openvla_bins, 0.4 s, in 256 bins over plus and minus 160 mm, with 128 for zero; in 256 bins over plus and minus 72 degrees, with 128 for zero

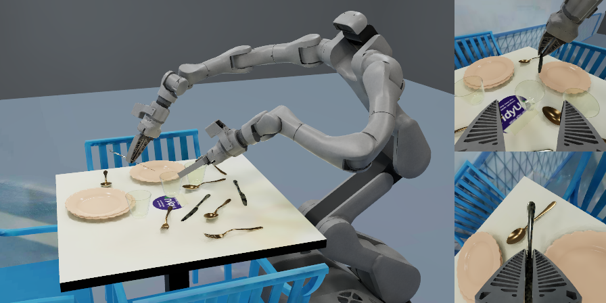R -368 29 2048, -51 85 11, 37 10 92, 11. L -132 58 1892, -75 43 51, 40 -31 86, 119. Camera 822, 0 -94 -34

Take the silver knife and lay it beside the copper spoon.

107 128 145 114 174 144 0 128 128 128 128 128 128 255
